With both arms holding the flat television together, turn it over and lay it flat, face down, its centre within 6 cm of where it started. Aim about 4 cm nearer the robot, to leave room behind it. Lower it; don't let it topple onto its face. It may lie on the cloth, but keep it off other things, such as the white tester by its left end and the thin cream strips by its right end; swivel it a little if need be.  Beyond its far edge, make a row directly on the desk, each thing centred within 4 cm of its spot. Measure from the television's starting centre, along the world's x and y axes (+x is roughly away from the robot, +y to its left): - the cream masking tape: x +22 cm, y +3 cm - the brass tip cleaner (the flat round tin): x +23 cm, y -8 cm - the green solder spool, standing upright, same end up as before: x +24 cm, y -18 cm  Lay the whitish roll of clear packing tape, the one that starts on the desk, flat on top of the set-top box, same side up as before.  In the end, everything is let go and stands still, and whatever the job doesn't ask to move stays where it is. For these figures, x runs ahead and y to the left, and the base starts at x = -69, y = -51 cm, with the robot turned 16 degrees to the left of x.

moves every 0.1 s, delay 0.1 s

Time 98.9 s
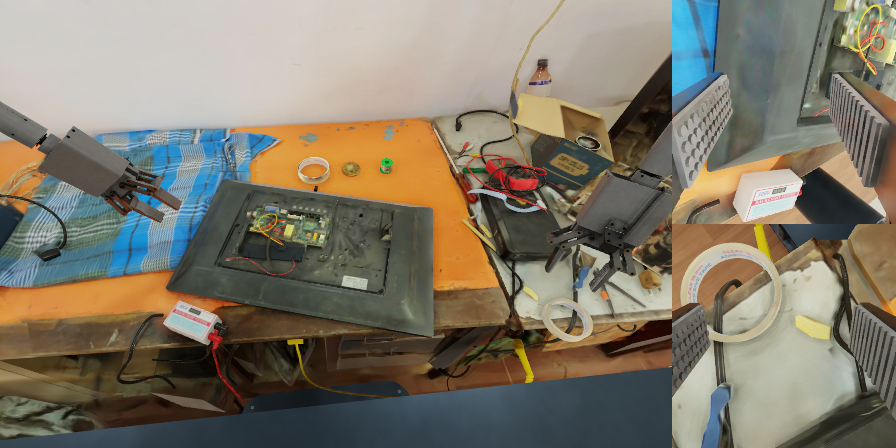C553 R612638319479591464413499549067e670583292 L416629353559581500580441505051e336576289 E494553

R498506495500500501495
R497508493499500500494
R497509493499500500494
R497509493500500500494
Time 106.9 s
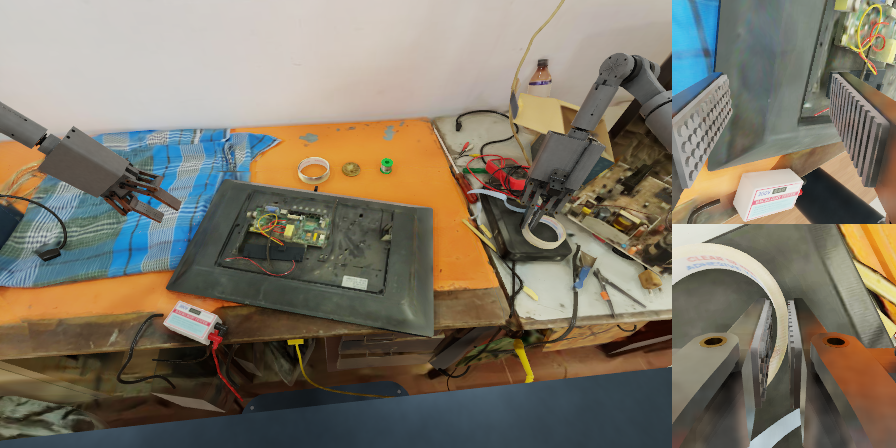C553 R610647358482591462409499541010e648580321 L416629353559581500581441505051e336576289 E494553

R499500500500500500511
hold
hold
hold
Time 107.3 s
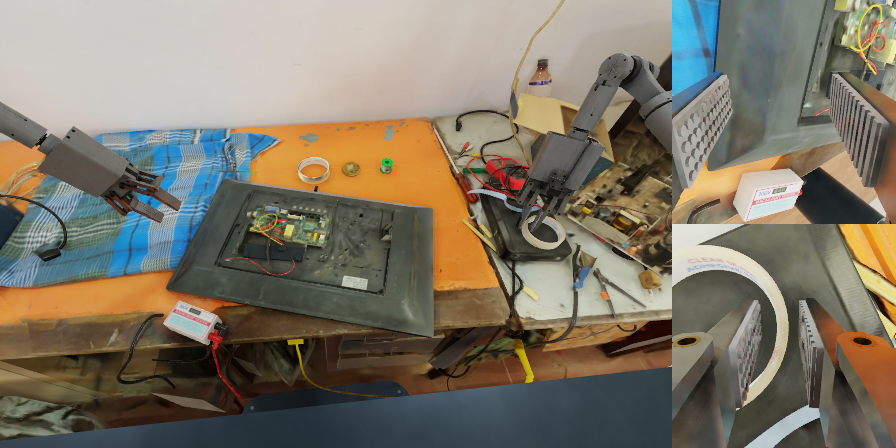C553 R610647357482591462409499541020e648580321 L416629353559581500581441505051e336576289 E494553

hold
R500498500
R500496500
R501491500
R500487500
R500486501
R500486501
R500486501
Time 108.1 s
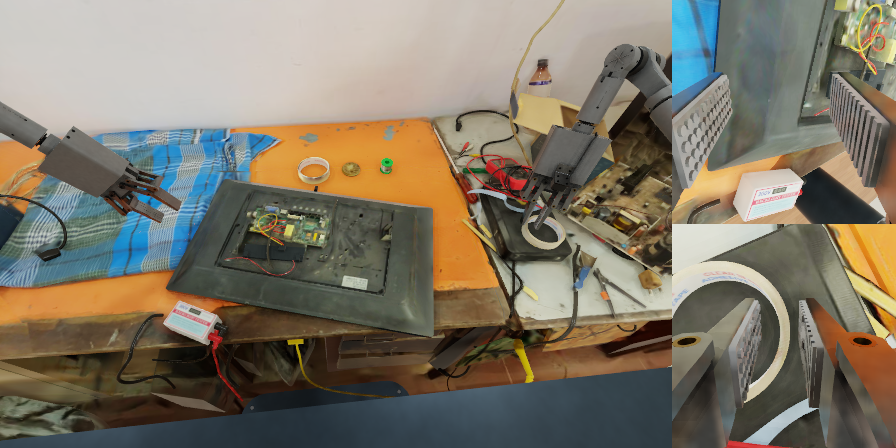C553 R610640357483591462409500540020e649578322 L416629353559581500581441505051e336576289 E494553

R500486501
R500486501
R500486501
R500486501
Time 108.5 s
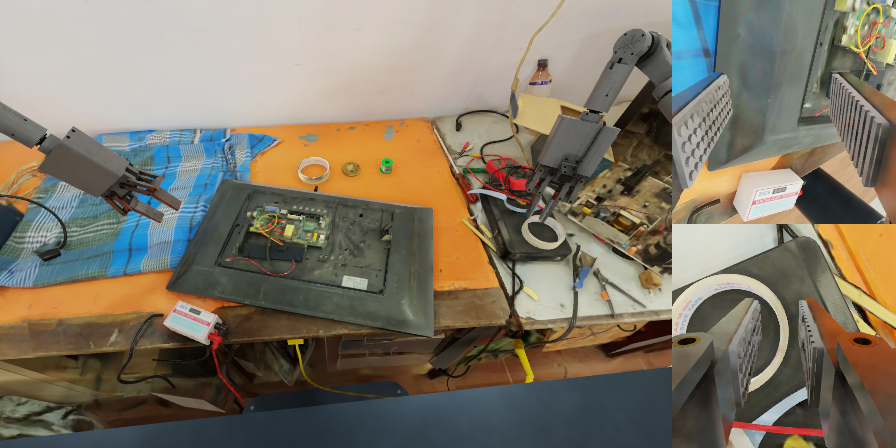C553 R610635357483591462409499540020e649576323 L416629353559581500581441505051e336576289 E494553

R500486500
R500486500
R500486501
R500488501
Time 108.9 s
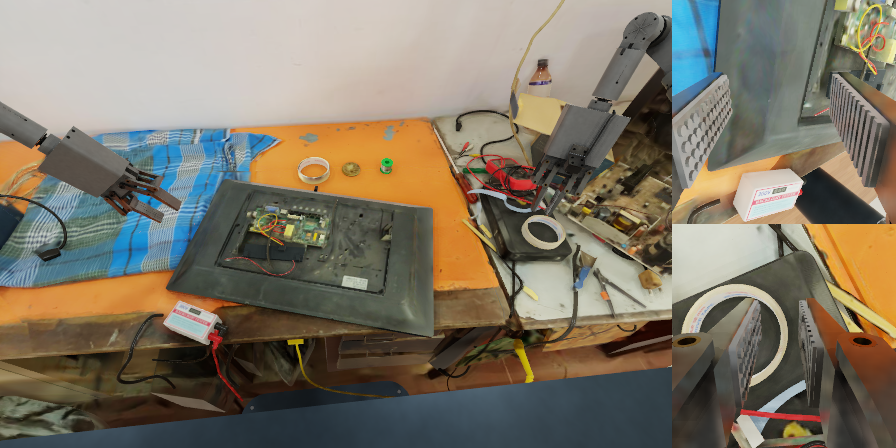C553 R610629357483591462409499540020e649573324 L416629353559581500581441505051e336576289 E494553

R500494501
hold
hold
hold
